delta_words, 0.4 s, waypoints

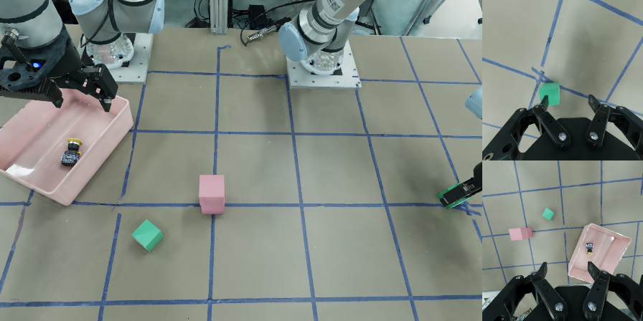R -266 474 378, 1 100 4, -100 0 6, 87. L 605 719 319, 0 100 0, -92 0 -38, 87. Camera 797, 5 87 50, 100 -6 0

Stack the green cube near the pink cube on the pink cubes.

R open 1 L right 40 down 5 away 26 tipnear 1 ccw 1 open 1
